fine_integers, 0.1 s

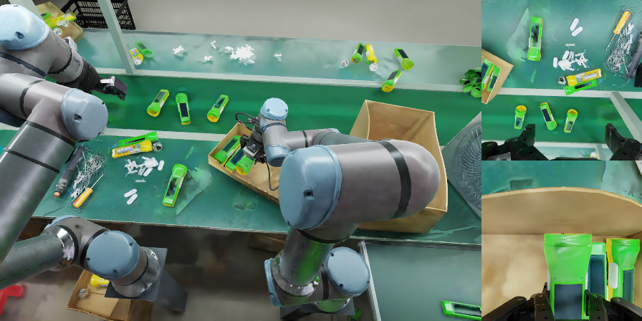R 433 -46 78, 11 19 -98, 51 83 22, 40. L 372 370 420, 46 1 -89, -3 100 0, 88. Camera -176 -35 936, 57 3 -82, 7 -100 1
43273,-4647,7819,8259,29559,3257,3986,37233,37018,41957,-388,26653,91,8758

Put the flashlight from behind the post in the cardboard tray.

43386,-4456,6100,8251,29569,3231,36,37236,37020,41959,-388,26652,93,8760
